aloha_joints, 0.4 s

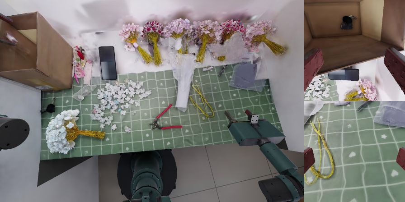R joints 68 -85 71 131 -18 -62 -157, 315 -418 108, 76 0 -65, -3 -100 -3, 86. L joints -151 -106 86 -71 17 115 -90, 611 390 289, 28 2 -96, 96 -2 28, 62. Camera 287 -20 661, 19 -5 -98, -8 -100 4
[-2.636, -1.851, 1.499, -1.241, 0.298, 2.016, -1.564, 0.72, 1.192, -1.478, 1.239, 2.281, -0.319, -1.077, -2.749, 1.00]

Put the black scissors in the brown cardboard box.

[-2.393, -2.036, 1.694, -1.635, 0.470, 2.239, -1.492, 0.72, 1.192, -1.478, 1.239, 2.281, -0.319, -1.077, -2.749, 1.00]
